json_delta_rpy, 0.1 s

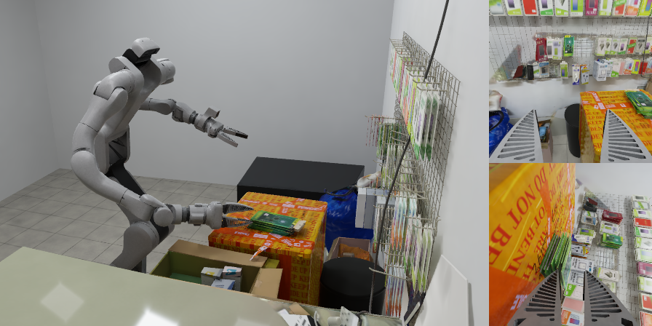R 536 -170 59, 82 56 -14, 3 20 98, 43. L 346 256 218, 94 -1 -34, -2 -100 -2, 119. Camera 1057 -1673 855, -32 88 -34, 94 34 0

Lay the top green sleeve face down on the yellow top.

{"right": {"position": {"x": 0.6, "y": 0.3, "z": -0.5}, "rotation": {"roll": 0.2, "pitch": 0.0, "yaw": 0.2}, "grip": 0.00}}
